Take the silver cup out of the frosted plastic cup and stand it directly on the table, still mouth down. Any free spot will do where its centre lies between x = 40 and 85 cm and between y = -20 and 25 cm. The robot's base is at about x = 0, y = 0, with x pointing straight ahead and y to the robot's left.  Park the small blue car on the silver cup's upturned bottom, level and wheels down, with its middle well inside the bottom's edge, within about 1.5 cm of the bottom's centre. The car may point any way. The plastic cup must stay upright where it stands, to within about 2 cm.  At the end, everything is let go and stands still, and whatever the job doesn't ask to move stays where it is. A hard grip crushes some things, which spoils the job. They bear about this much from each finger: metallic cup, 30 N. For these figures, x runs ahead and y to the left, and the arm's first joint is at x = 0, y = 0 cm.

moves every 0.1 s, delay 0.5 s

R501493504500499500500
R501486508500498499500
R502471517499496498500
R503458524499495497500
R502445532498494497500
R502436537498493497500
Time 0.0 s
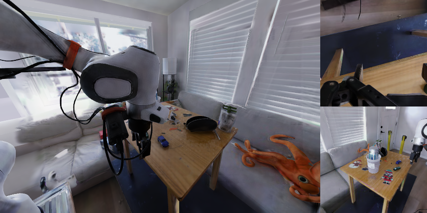C523 R477582329482598510453483587088e389478267

R503433540497493497500
R504433542497493497500
R506436544496493497500
R508439546496493498500
R510443550495493498500
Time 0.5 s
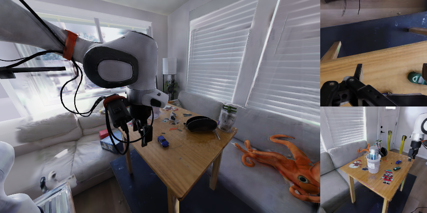C523 R478569338487599509446485583088e389477268

R512445552495493498500
R513448555495493497500
R513450558494493497500
R514454561494493497500
R515458564494493497500
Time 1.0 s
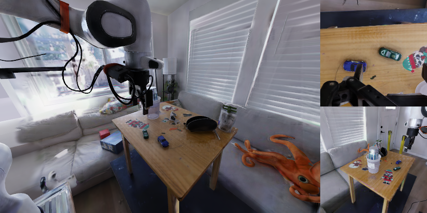C523 R478548353491599508438489578088e392477272

R516465565494493497500
R516472565495494497500
R516480560495496497500
R515486555496497498500
R513491546496499499500
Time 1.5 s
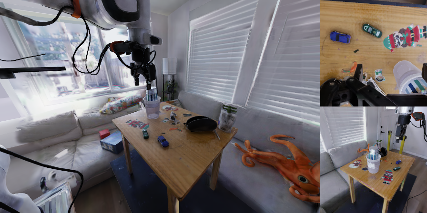C523 R480529374496600505429493570088e401476284

R512494538497500500500
R510495528497501500500
R508496520497502500500
R506496512497502500500
R504496506
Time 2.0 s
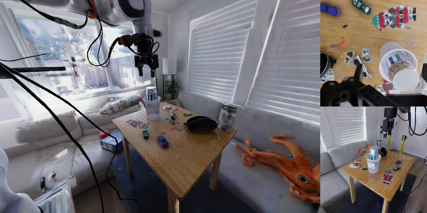C523 R483521396500600503423498564088e413480300

R503496502
R502496500
R501497499
R501498500
hold
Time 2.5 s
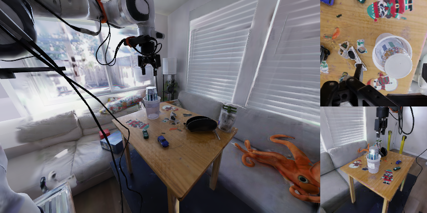C523 R485521405499600502423498564088e420484310

hold
hold
hold
hold
hold
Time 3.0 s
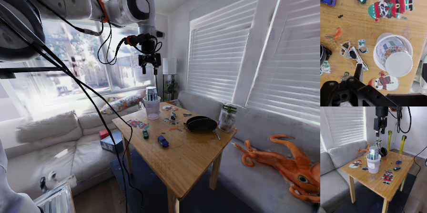C523 R486520405499600500424500565088e421485312

hold
R498504506500502500500
R498508514500505500500
R497517525500509500500
R498524535501512499500
R500533533501513499500
R503538527501513499500
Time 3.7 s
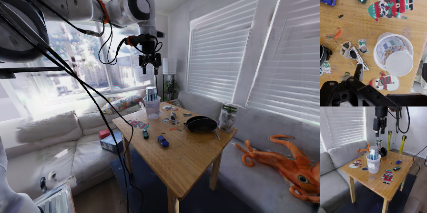C523 R486520406499600499424500565088e422486314

R504529516501509499500
R504527508502505499500
R503524502502503499500
R502521499
R501520497
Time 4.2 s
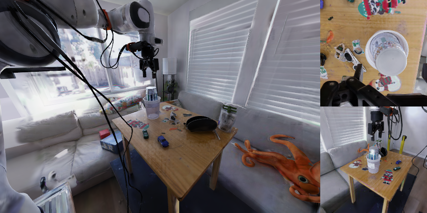C523 R483527413499600499433500574088e423488317

R500518495
R499515494
R499511493
R499509493
R499509493
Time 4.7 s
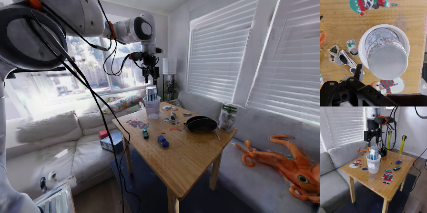C523 R485538418499600498437500578088e423490319

R500509493
R500507493
R500507493
R500506493
R500504493
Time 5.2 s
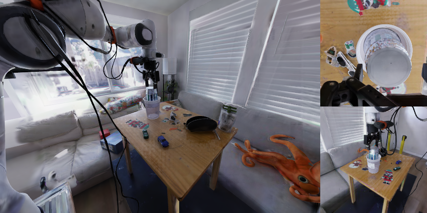C523 R485542418499600498437501578088e423489319

R500502493
R500501493
R501500493
R500501493
R499503493
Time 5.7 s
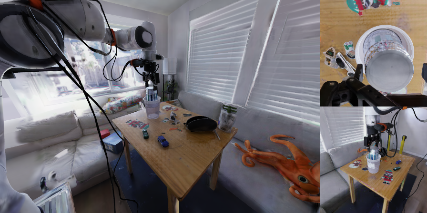C523 R484545418499600498437501578088e422489318

R498505496
R498505499
R498504501
R499501502
R499500503
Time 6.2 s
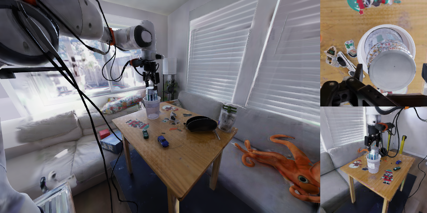C523 R485544417500600500438500578088e421487316

R500498503
R500498502
R501498502
R501498502
R501498502
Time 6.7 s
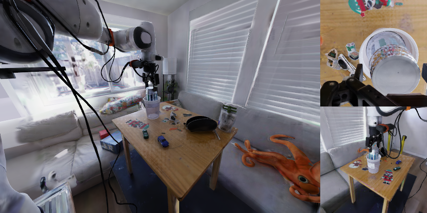C523 R484545416500600500438500578088e421486315

R501499502
hold
hold
hold
hold
hold
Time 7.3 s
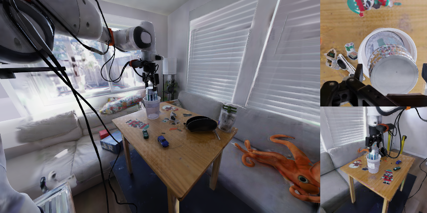C523 R484545416500600500438499578088e421487315

hold
R501501500499499500478
R500501500499499500478
R500500499499499500481
R500500499499499500491
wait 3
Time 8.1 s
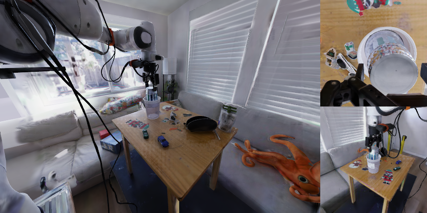C523 R485545417500600500438499578074e421487315

hold
hold
hold
hold
hold
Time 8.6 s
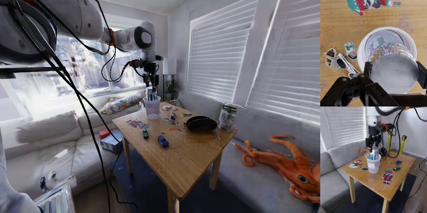C523 R484545417499600500437500578067e421487316

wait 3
R500495499
R500490499
R500482499
R501476500
R501469501
R502464502
R503458501500496500500
R504453501501491500500
R512458487501481500500
R519465474501474500500
R527478459500468500500
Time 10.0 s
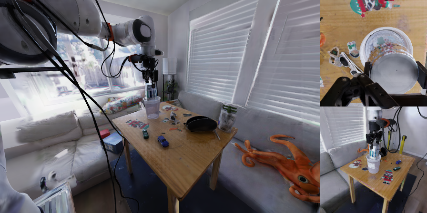C523 R484536416499600499437500578067e422487316

R531488448500466500500
R530495441500465500500
R526498437501464500500
R520514441501464500500
R515528449502464500500
